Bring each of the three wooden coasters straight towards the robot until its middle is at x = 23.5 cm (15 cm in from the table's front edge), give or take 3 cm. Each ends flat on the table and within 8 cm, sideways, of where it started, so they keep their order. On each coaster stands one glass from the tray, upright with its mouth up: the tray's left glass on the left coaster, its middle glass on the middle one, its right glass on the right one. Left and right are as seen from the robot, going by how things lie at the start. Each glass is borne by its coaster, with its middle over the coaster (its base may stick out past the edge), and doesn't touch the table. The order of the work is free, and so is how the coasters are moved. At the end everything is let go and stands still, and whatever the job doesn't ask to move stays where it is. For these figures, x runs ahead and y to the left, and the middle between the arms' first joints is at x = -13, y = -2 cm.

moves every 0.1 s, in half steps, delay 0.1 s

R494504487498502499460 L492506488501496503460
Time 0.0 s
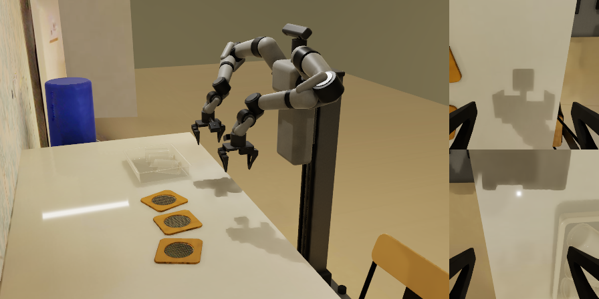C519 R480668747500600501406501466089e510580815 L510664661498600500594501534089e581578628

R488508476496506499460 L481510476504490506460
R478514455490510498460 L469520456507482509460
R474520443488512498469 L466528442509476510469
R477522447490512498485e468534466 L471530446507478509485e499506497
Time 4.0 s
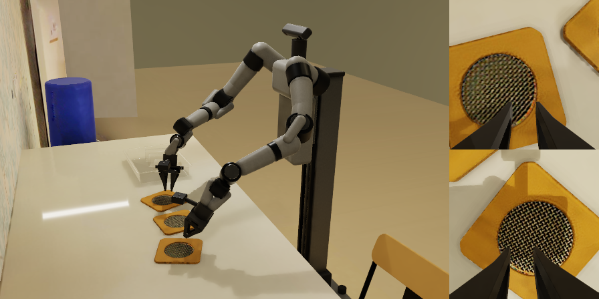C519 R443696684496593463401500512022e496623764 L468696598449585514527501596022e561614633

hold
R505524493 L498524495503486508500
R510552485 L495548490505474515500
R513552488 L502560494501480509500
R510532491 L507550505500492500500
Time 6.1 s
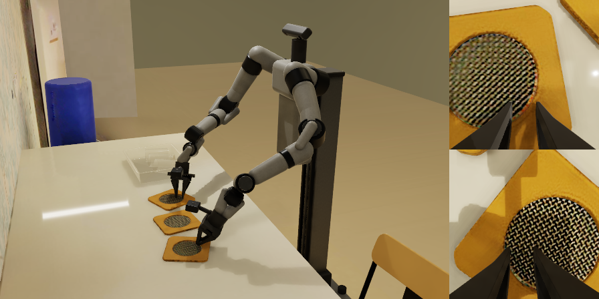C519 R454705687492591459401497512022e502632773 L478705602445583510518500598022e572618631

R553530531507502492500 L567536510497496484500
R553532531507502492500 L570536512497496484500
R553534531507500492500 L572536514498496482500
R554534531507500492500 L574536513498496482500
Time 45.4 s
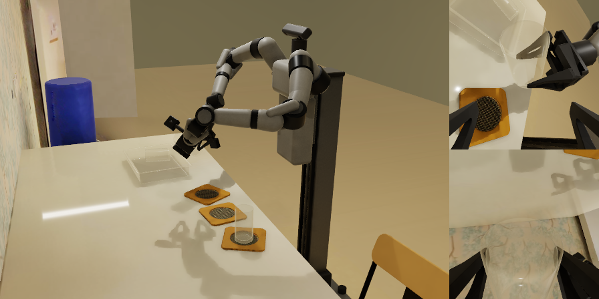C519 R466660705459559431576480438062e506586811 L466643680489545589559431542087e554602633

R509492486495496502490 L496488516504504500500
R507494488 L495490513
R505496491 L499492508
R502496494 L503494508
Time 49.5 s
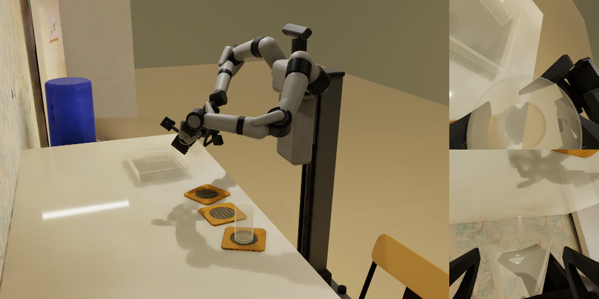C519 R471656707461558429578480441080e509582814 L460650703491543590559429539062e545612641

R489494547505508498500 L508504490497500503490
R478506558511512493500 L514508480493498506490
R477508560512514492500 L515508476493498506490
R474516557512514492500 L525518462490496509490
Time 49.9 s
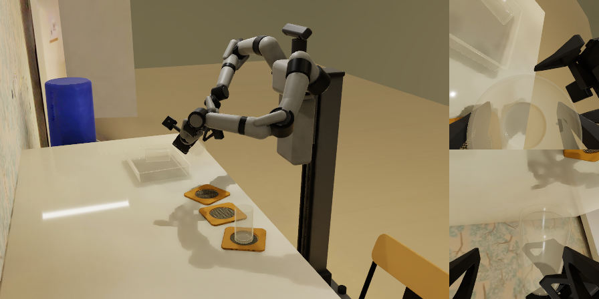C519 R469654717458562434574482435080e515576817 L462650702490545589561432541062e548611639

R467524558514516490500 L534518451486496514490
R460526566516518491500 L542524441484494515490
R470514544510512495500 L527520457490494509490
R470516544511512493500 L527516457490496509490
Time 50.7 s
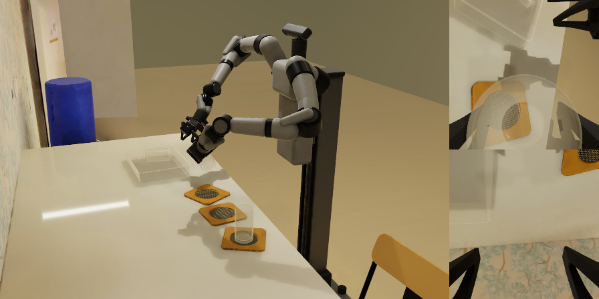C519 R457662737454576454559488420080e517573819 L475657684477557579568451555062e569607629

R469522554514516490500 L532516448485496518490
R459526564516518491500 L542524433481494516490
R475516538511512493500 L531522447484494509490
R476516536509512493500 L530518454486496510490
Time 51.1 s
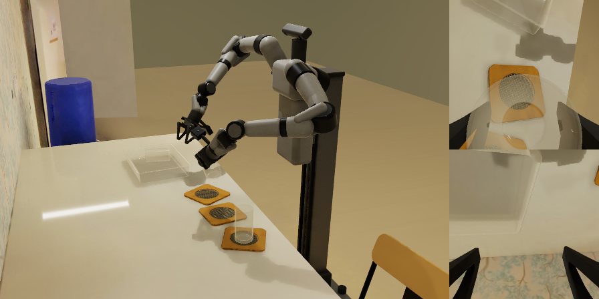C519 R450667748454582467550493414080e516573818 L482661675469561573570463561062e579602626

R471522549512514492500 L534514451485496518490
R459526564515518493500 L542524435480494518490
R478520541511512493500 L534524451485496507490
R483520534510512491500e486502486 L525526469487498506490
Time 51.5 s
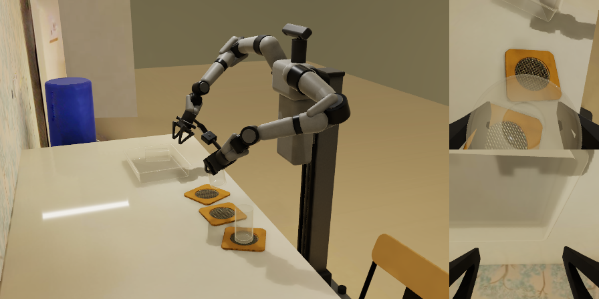C519 R443670758454586478542500409080e514574817 L488664665460564566571476566062e588595625

R477526545512516490500e482506485 L519530477486498514490
R462524561516518491500 L526540469486496514490
R473514537508510495500 L526534478492498505490
R478518535508512495500 L517536489492498505490
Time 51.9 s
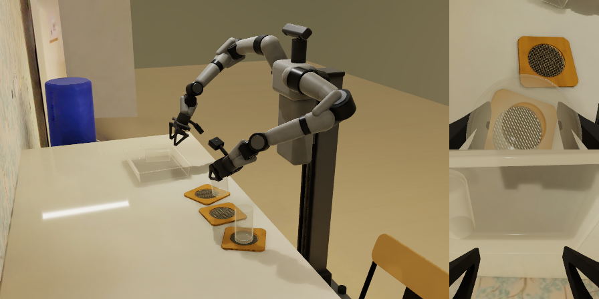C519 R437674768457590491533506406080e511575814 L492669660453565560571487569062e591592625

R479528545512514490500 L510540491488498510490
R467530560515518489500 L512550492488498510490
R480520537509512493500 L513540499494498504490
R486520525507510492500 L508524497
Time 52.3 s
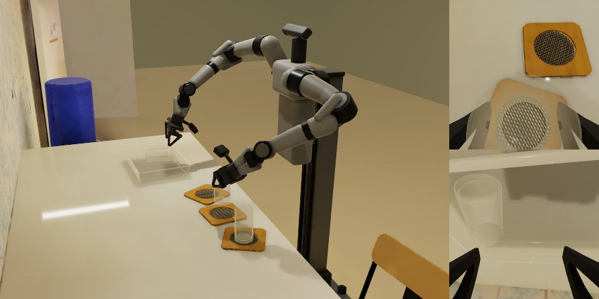C519 R431677778460592503525513404080e507578812 L494677658449567554570496571062e592594625

R487522529508510490500 L500512500496500505490
R480520537508512495500 L498510499496502505490
R488518527507510494500 L500508500
R493516523507508494500 L502508501499502504490
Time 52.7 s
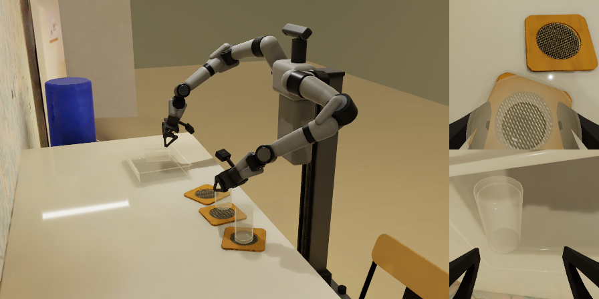C519 R427680784464593510519518403080e504581809 L495680658448567552570498572062e592596625

R496512511504504495500 L502506501
R496510511501504496500 L500504500
R498510512501504496500
R500510511503504497500
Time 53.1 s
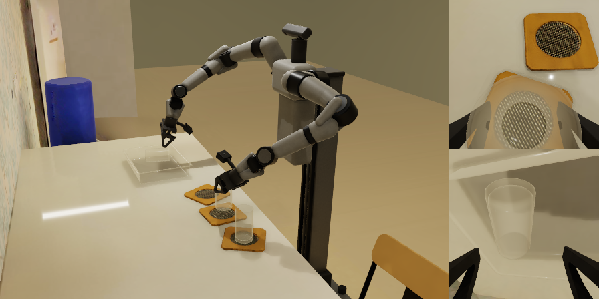C519 R425682787467593514516520403080e503583807 L495681658447567553570499571062e593596625

R499510508
R497508507501502496500
R498508510503504497500
R498508510
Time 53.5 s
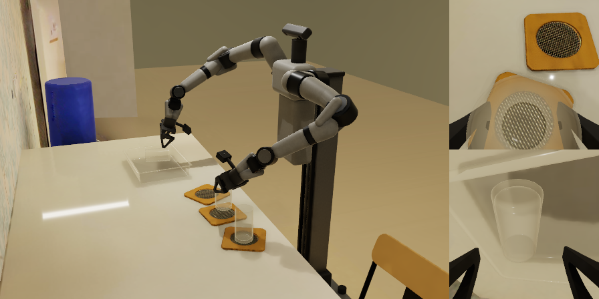C519 R424683789468593516514522404080e502584806 L495681658447567552570500571062e593597625

R500508504
R503504503
R504504501
R504504501
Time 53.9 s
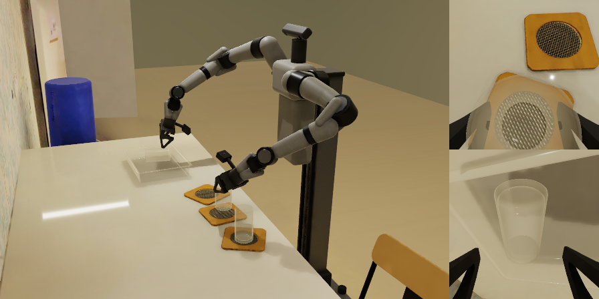C519 R424683790468593517514523404080e501585806 L495681658447567552570500571062e593597625

R504504500
R504504501
R504502501
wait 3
R499510502500500500495 L500506500
R499518504501500498495 L500512500
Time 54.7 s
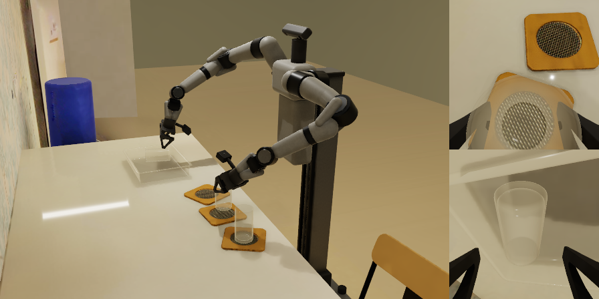C519 R424684790469593518514523404079e501586806 L495681658447567552570500571062e593597625

R495538509 L502522501
R493550508 L499526502
R497554507 L501522503
R500550506 L500516504
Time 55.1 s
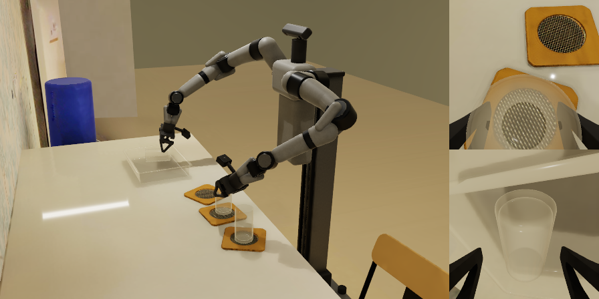C519 R423691793470594519514524404075e499590804 L495686658447567552570500571062e592600626

R496540505 L501510503
R494536504 L501508503
R496526500 L501504503
R496518499
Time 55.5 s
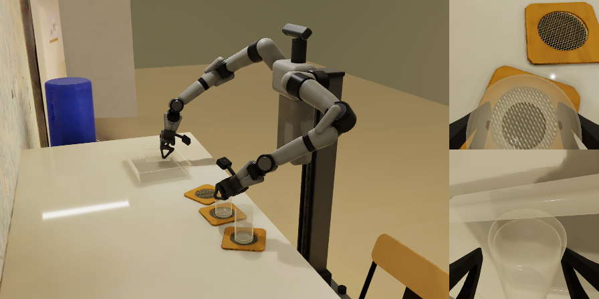C519 R423699794471594519514524404075e498596801 L495688658447567552570500572062e592602626

R497508497497498501475 L504502501501500498526
R496502499497500501475 L504502501501500498526
R496498500499500502488 L504502501501500498519
R496500500499500502489
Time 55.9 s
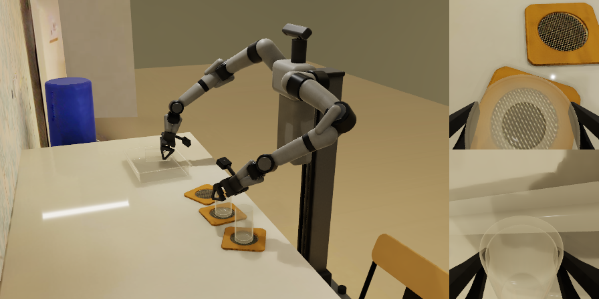C519 R423701794471594518515523404062e498597801 L495688658447567552570500572085e592603626

R496498499499500502489
R496498500499500502489
R496498499
R498484499 L503488499
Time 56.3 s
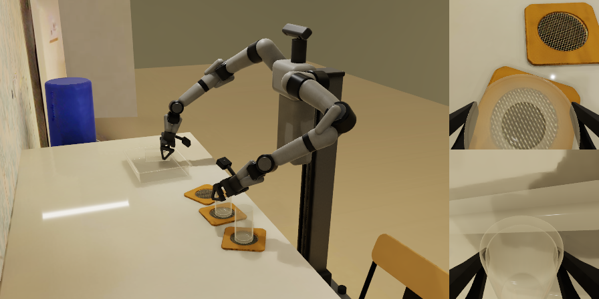C519 R423701794470594518514522404062e498597801 L495688658447567552570500572087e592602626

R497468501 L506476496
R498430499 L511444489
R494396504 L511420481
R499392487495496507490 L499410487501502498500
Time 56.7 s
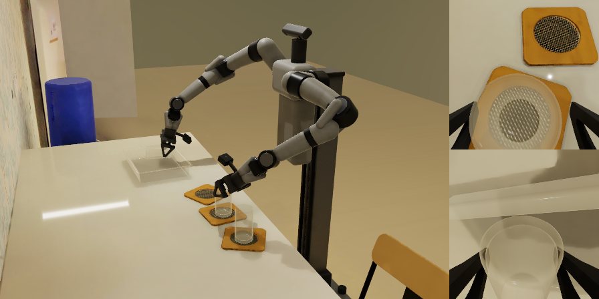C519 R424694793471594516515521404062e500592803 L497682658447567553570498572087e593596625

R509408469492492510490 L491418496505502493500
R527446452488490508490 L478438518513506488500
R529468447488490510490 L469452525516506485500
R530478443486488510490 L460458532518506486500
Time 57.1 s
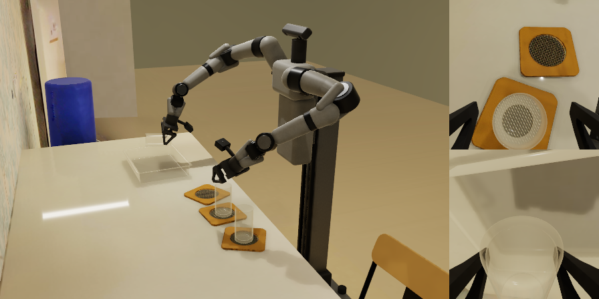C519 R427679784465593507521516403062e505581809 L495668658453567557570489570087e593586625

R516482468491492507490 L471470521512506492500
R515482467491492507490 L471470521512506492500
R523480451488490510490 L469470527516506485500
R532478433483484511490 L455458534520506486500
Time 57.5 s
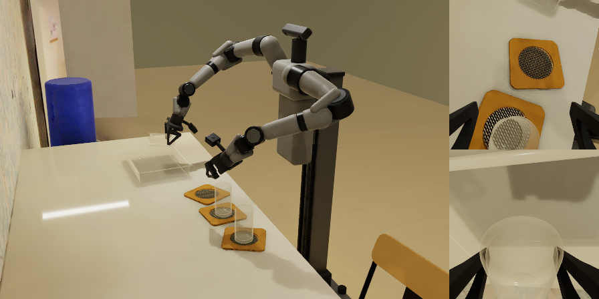C519 R432677776460591498526509404062e508578813 L490664663461566565570476567087e589592624

R518484458489490507490 L467464526513504494500
R517482461491492507490 L469466527514506492500
R520480452487490512490 L468466529516506485500
R532480433483484511490 L454456536520506486500
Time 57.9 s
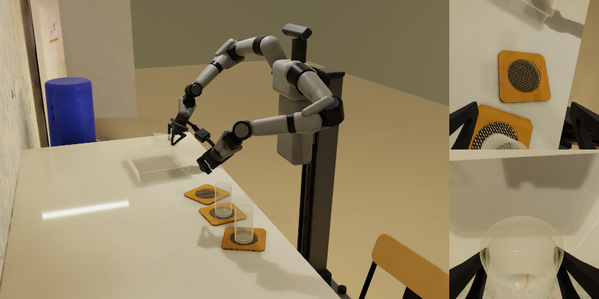C519 R437674765455588486534502406062e511576815 L484659667469562572569462562087e582598625

R520488458489490507490 L468462529513506494500
R519486460491490507490 L469464527514506492500e456504509
R525484452488488510490 L466464528516506485500
R536482432484484509490 L458456538518508486500
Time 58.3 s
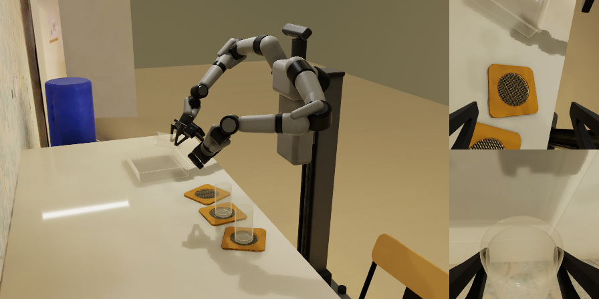C519 R441671755451583474542497409062e512575816 L477653671476557578566451557087e573601626

R523490455489490507490 L473466532514508492500
R521490456489490507490 L474472529514506490500
R527486444486488510490 L473474526515506484500
R539484429484484509490 L466466534516508485500
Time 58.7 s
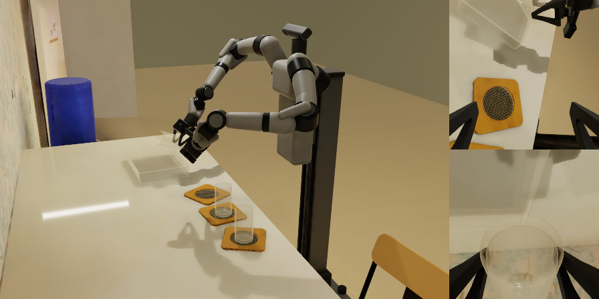C519 R446668744448577463549491413062e513576816 L471648676483550585563439549087e563603629

R528492455490490505490 L476468529511508493500
R521490456489490507490 L484478520508504497500
R528484442486486510490 L491486514507504494500
R539482425484482509490 L489486513507504494500
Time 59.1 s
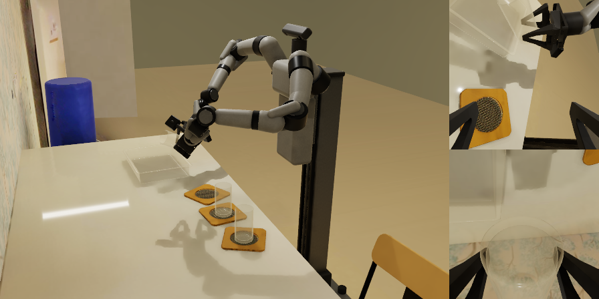C519 R451666735447571453557488418062e513577816 L466643680488545589560432542087e555603632

R530490449490488505490 L491486514505504498500
R527490452487490506490 L497490507
R531486441484488509490 L501496503
R539484429484484509490 L502496501
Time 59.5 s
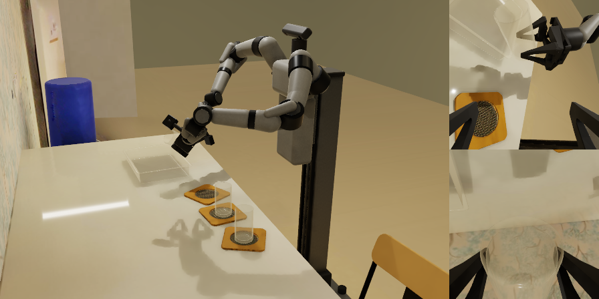C519 R456663724448563442564484425062e511580815 L465642682490543590560430540087e553603634

R531488447490488505490 L502496501
R523488455490490505490 L502496501
R521488456489490507490
R526488454489490507490
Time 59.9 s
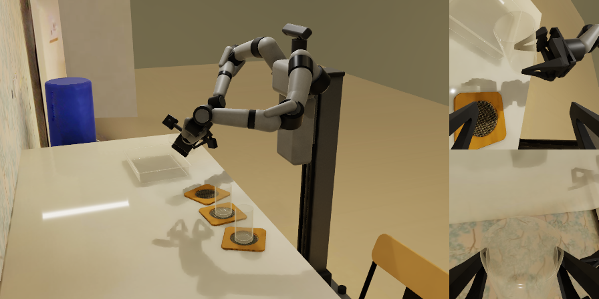C519 R461661714450556434571482432062e509583814 L465642682490542590559430539087e553603634

R524490460490492505490
R518492468492494503490
R513494477495494502490
R511494481495496502490
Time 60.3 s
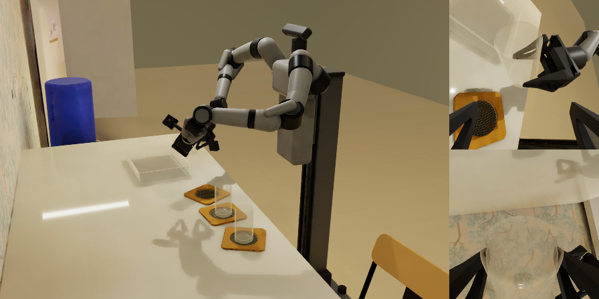C519 R464660707452550428575481437062e508586812 L465642682490542590559430539087e553603634

R511496483
R509496486497496501490
R508496486
R507496488497498503490
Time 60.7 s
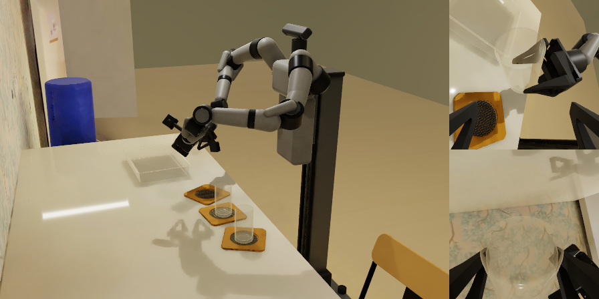C519 R466659705453548426576480439062e507587811 L465642682490542590559430539087e553603634

R507496488
R506496489497498501490
R505498493
R502498494
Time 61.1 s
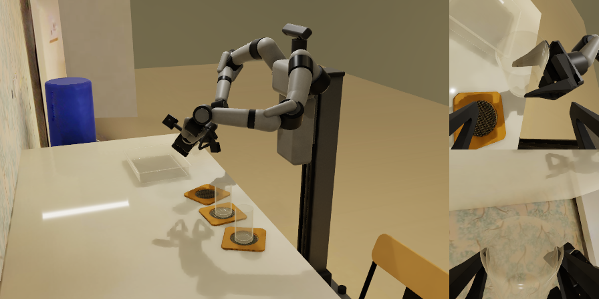C519 R467659703454546424577480440062e507588811 L465642682491542590559430539087e553603634

hold
hold
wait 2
L496504509
L493506519
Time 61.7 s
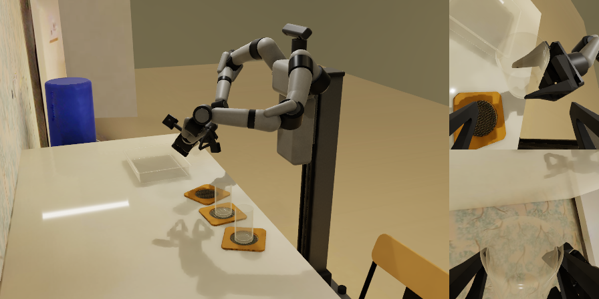C519 R467659702454546424578480440062e506588811 L465641682491542590559430539087e552603634

L487516540
L480524554
L479528562498498499500
L485532563
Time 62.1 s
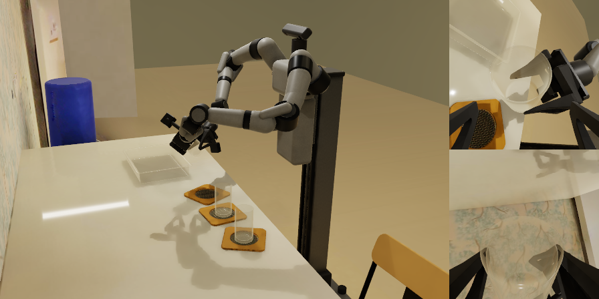C519 R467659702454546424578480441062e506588811 L462643690491543590560430539087e549605637

L489532551
L493530547
L494522532
L496516522
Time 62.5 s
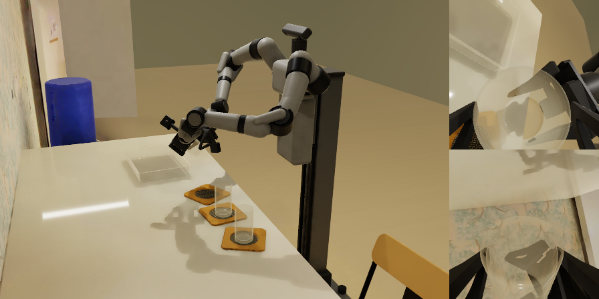C519 R467659702454546424578480440062e506588811 L460648700492542590560430539087e545610640

L496510509498498499463
L499508504498498499463
L498506499498498499478
L500504500500498500488
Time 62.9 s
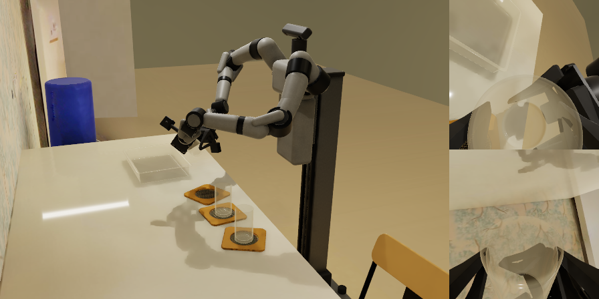C519 R467659702454546424578480441062e506588811 L460649702492543590559430539062e545612641

L499502502500498500488
L500504500500498500488
R500502500500500500520 L500504500
R502502501500500500520
R500500500500500500514
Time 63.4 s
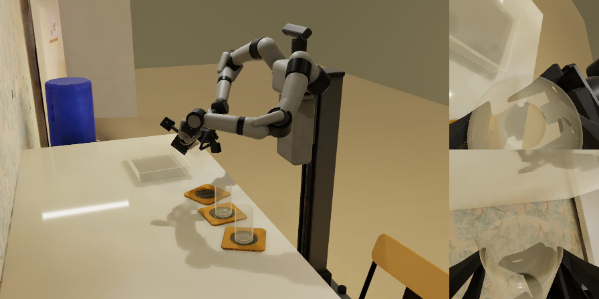C519 R468659702454546424578480441073e506588811 L460650702491543590559429539062e545612641

hold
hold
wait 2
R505496510
R512490519
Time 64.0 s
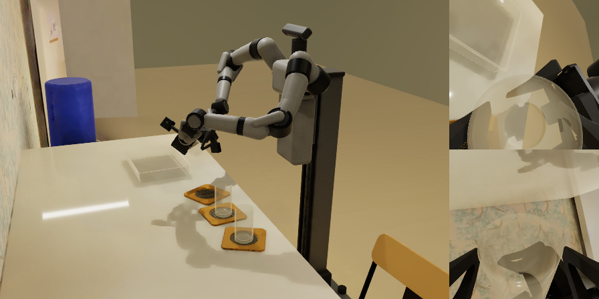C519 R468659702454546424578479441080e507588811 L460650703491543590559429540062e545612641

R521478540
R526470557
R514474544
R499480547 L503504499497500503490
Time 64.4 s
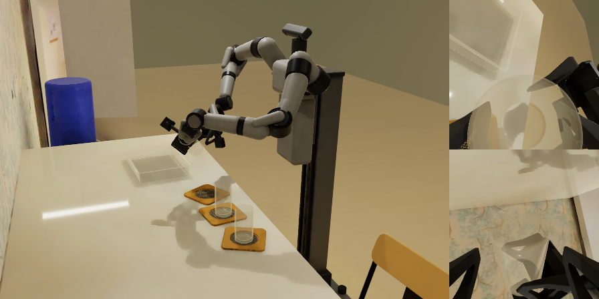C519 R472655710454547425577479440080e512582816 L460650703491543590559429540062e545612641

R496478556 L507508498493500506490
R492482561 L507508498493498506490
R483486562 L512518496490498509490
R480486563 L518522498488498515490
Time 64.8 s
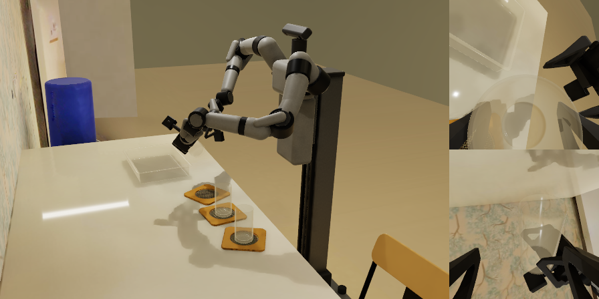C519 R470652721454546424578480440080e519575820 L461650703489546588562434543062e547613640

R474486569 L520526497485498516490
R469488576 L524532494483496517490
R469484572 L526532493480496520490
R472486562 L524530494481496516490
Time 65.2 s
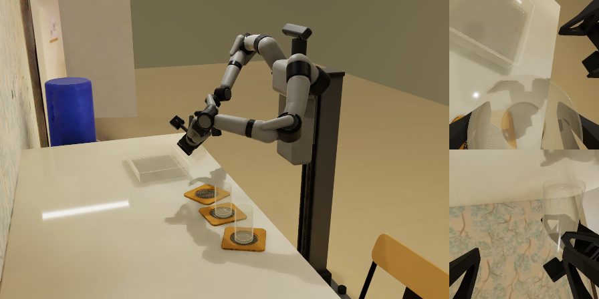C519 R467650733455546424578479441080e524570822 L465654703481553583568447550062e554615637

R480490548 L526534493480496520490
R484490537 L529536492475496527490
R490490520 L536542494473496526490
R492492510 L535544492474494524490
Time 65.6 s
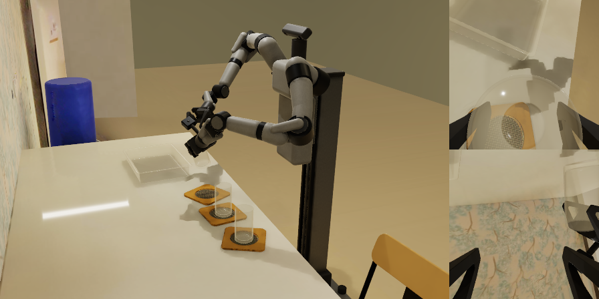C519 R463649742455547424578480441080e527568823 L471660703469561573574468559062e563617634

R497494501 L527554491476496523490
R498494499 L523558490480498520490
R498494499 L514542490489498513490
R498494499 L508532495493498508490
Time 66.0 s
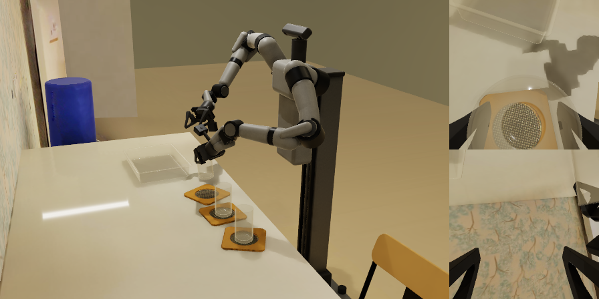C519 R463649743454547424578480441080e527567823 L476670702459566562576487564062e570619633

R498496499 L504532495493498508490
L505532493493498508490
L507532494494500504490
L505526493494500504490
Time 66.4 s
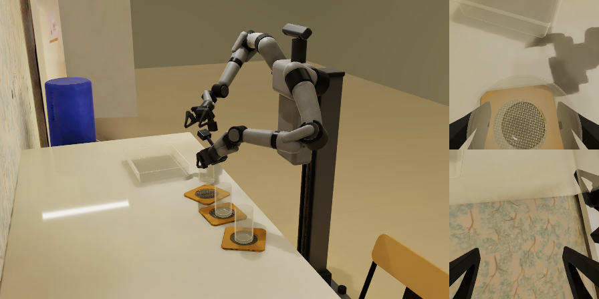C519 R463648743454546424578479441080e527567823 L477675702455566560576494564062e573620633

L500518494496498505490
L502516494
L502516494497500503490
L500516494
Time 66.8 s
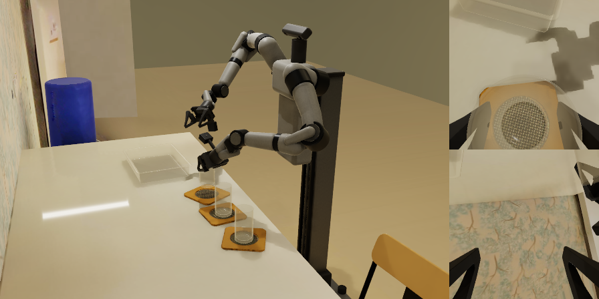C519 R463648743454546424578479441080e527567823 L478678702453566558576497565062e574622634

L502516494497500503490
L501516496
L501512496497498503490
L500508496
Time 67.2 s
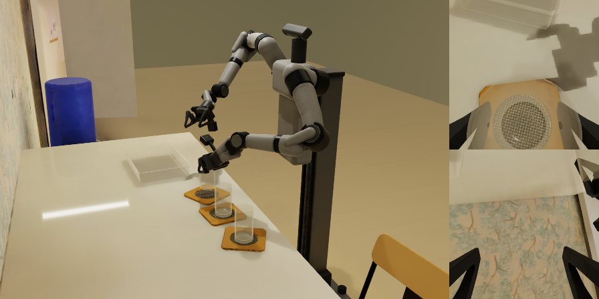C519 R463648743454546424578479441080e527567823 L478680701452566557576499565062e574622634

L501506496
L500504496
L500504496
L499504497
L499504497
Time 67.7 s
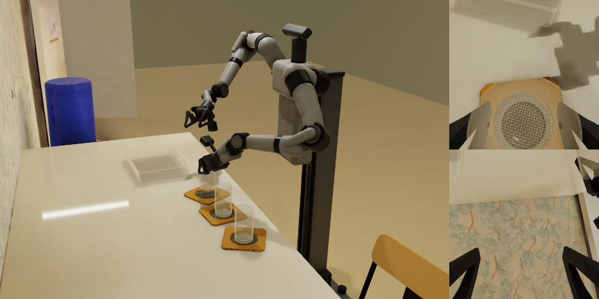C519 R463648743454546424578479441080e527567823 L478681701451567557575499566062e575622634

Le494492498
Le494492498
L498500495
L493494495
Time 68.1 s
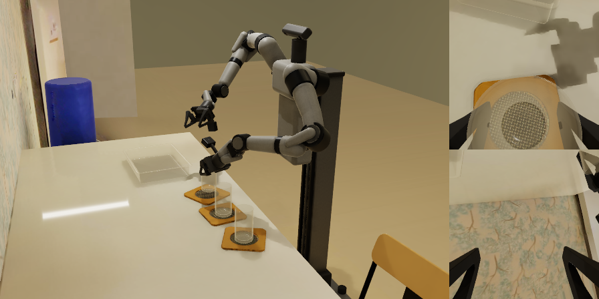C519 R463648743454546424578479441080e527567823 L480683702452567557576499565062e575622634

L495496496
hold
hold
hold
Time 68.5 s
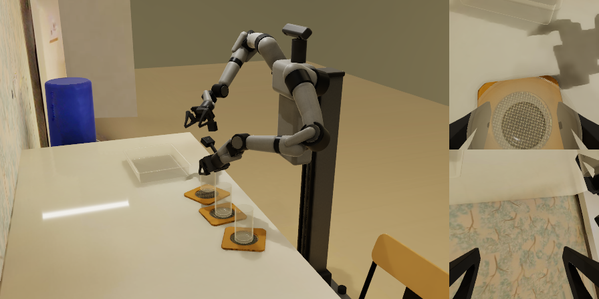C519 R463648743454546424578479441080e527567823 L479682701452567557576500565062e574622634

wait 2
L502506501
L502512501
L502522501
L503528503
L502526505
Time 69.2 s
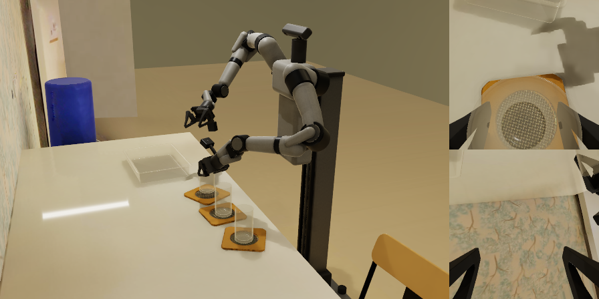C519 R463648743454546424578479441080e527567823 L478684699451567556575501566062e574622634

L505520510
L504514512
L504512512
L504508512501504498526
